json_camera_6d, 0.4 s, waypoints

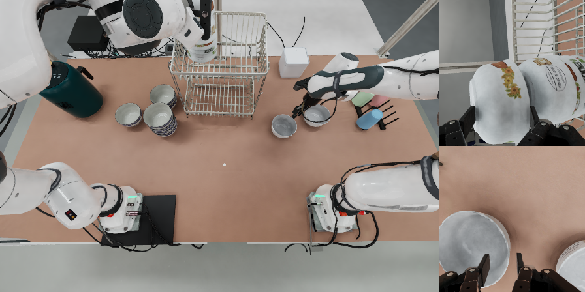R 429 -173 947, -16 45 88, 84 -41 36, 39. L -92 -471 581, 14 -65 75, -7 75 66, 73. Camera 936, -2 -36 -93
{"right": {"position": [0.429, -0.173, 0.947], "rotation": [-0.518, -0.795, 0.314, 0.840, -0.405, 0.360], "gripper": 0.039}, "left": {"position": [-0.092, -0.471, 0.581], "rotation": [0.988, 0.142, -0.062, -0.067, 0.750, 0.658], "gripper": 0.073}}

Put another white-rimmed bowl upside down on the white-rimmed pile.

{"right": {"position": [0.430, -0.172, 0.945], "rotation": [-0.519, -0.796, 0.312, 0.840, -0.408, 0.357], "gripper": 0.040}, "left": {"position": [-0.085, -0.470, 0.585], "rotation": [0.988, 0.142, -0.067, -0.061, 0.741, 0.669], "gripper": 0.033}}
